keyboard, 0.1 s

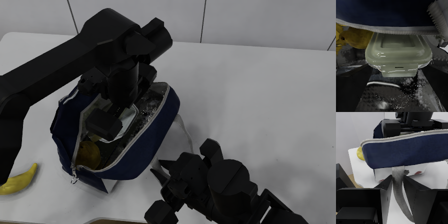R -18 540 244, -73 34 59, 63 -2 78, 16. L -97 552 379, -11 99 7, 44 -2 90, 86. Camera 673, 0 82 57, 100 0 0

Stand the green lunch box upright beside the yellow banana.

R> x16 L> f2 w1 x2
